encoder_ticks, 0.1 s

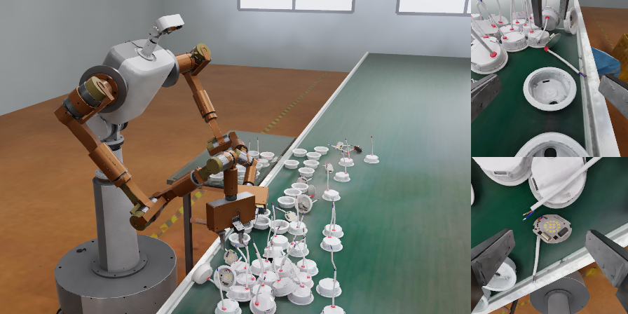R joints 164 -87 -64 -91 -15 125 21, 498 -371 77, 3 -2 -100, -57 -82 0, 60. L joints 14 100 -44 -60 -55 33 34, 470 -204 67, 16 -90 -41, -98 -18 1, 84. Camera 991 -1671 874, -33 88 -34, 94 35 0
3912,1054,1324,1017,1877,3466,2285,60,2203,3191,1548,1368,1427,2418,2431,84

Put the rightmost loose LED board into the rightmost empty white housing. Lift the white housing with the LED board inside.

3902,1051,1326,1020,1881,3452,2289,59,2198,3200,1552,1395,1422,2400,2442,84
